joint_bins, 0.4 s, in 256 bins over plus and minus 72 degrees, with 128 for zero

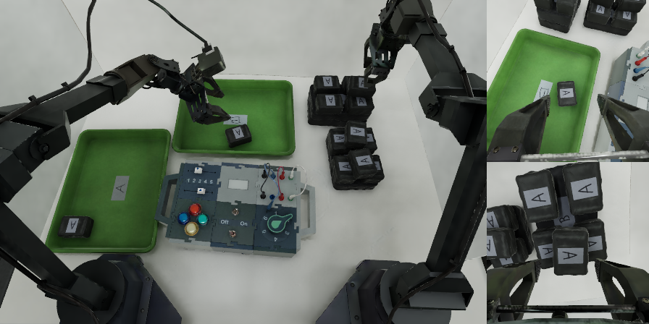R joints -2 41 -36 -1 85 99, 544 -314 175, -1 1 -100, 98 -18 -1, 66. L joints -13 17 12 -49 50 90, 430 71 187, 16 -64 -75, -97 -26 2, 66. Camera -3 0 746, 44 3 -90, 1 -100 -2

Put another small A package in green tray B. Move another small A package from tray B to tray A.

128 128 128 128 128 128 255 128 128 127 129 129 127 255
